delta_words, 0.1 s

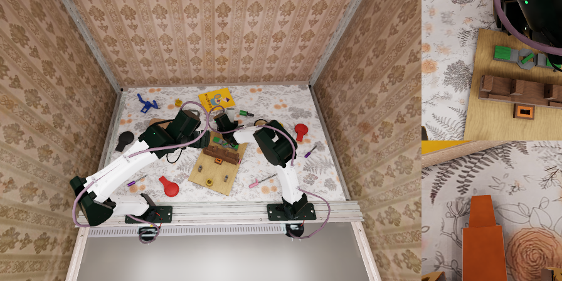R 65 937 631, 3 63 78, 100 0 -4, 52. L -77 697 417, 29 76 58, 95 -17 -25, 78. Camera 958, -2 87 49, 100 3 0

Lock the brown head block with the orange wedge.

R left 5 down 6 away 5 ccw 2 close 1 L right 0 open 1
